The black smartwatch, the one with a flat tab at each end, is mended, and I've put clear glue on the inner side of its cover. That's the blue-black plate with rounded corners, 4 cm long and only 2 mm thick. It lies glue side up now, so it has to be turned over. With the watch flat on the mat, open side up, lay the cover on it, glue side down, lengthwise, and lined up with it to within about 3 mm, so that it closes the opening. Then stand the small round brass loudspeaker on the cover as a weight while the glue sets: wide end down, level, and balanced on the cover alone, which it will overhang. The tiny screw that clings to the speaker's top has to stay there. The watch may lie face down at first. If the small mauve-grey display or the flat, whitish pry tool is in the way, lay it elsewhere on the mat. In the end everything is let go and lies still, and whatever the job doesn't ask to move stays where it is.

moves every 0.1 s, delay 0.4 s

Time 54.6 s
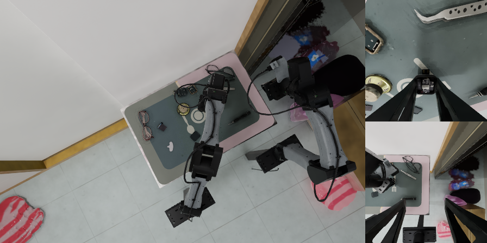C583 R586762321476588541586500550075 L533819306497600502598503482037

L503503502500499498515
L502502501500499498515
L502501501500499498509
L502501499
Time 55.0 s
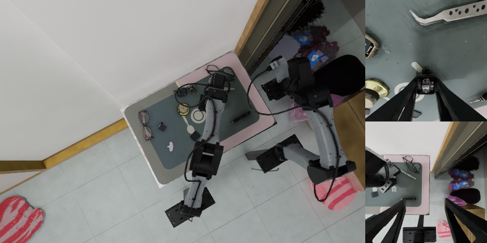C583 R586762321476588541586500550075 L534821307497600502598503482037

L502501499
L502501499
L502501499
L502501499
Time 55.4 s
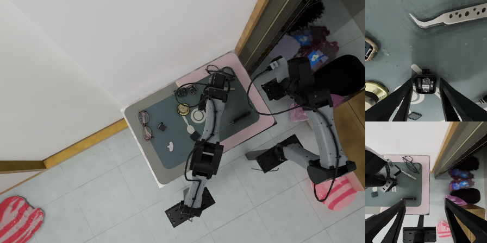C583 R586762321476588541586500550075 L534822308497600502598503482051

L502501499
L502501499
L502501499
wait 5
L499489502503500499500
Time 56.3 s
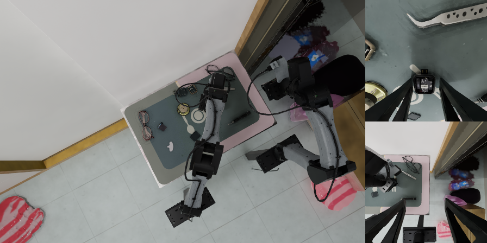C583 R586762321476588541586500550075 L535822308498600502598502482051

L500479504506500499500
L499464496505499499500
L496449487504499499500
L491445473504490499500
L488449464504482498500
L484468452501473498500
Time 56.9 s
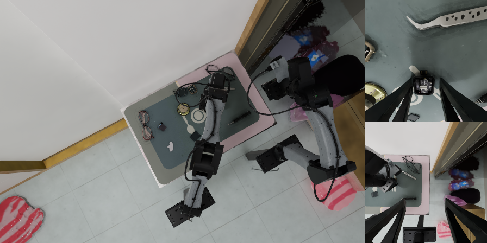C583 R586762321476588541586500550075 L535822308499600503598501482051

L480483448499467498500
L477492447498463498500
L478493450499461498500
L479491451500460498500
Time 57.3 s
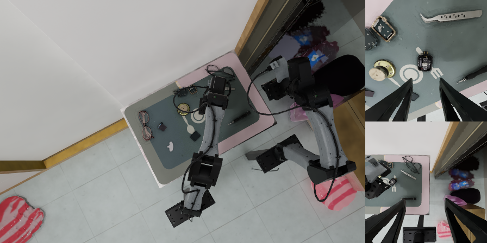C583 R586762321476588541586500550075 L533808301500600506600500492051

L479491451500460498500
L480497456500461498500
L481503460500463498500
L487513477500472499500
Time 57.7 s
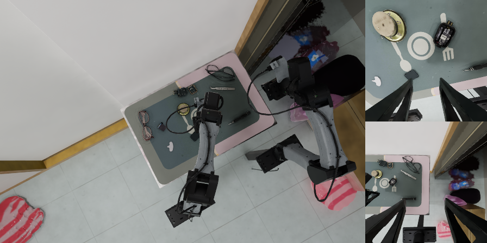C583 R586762321476588541586500550075 L527807284500600502596500526051

L492520491499480500500
L496520500499489500500
L496520498497493500500
L496514494497496501500
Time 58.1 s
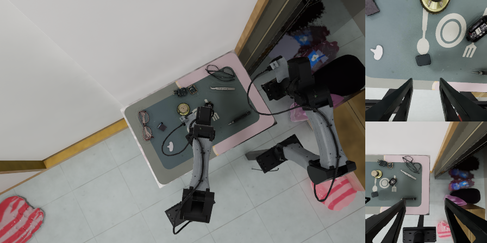C583 R586762321476588541586500550075 L521807272501600502580498560051

L496508492498498501500
L496505492
L496504492
L496504492
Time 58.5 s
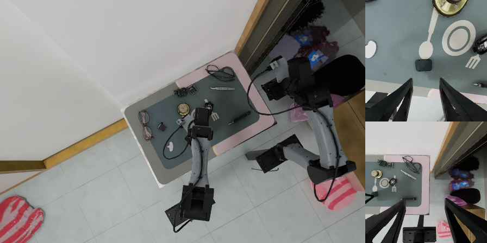C583 R586762321476588541586500550075 L521812273501600504572496569051

L496504492
L496504492
L496504492
L496504491
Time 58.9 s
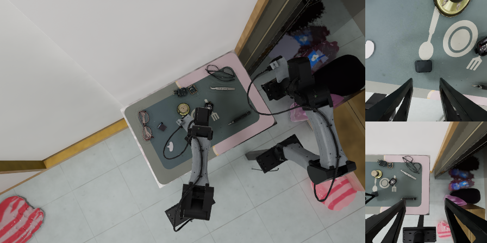C583 R586762321476588541586500550075 L521813274501600504572496570051

L497502494
L497500497
L498499498
L498499498
L498499498
L498499498
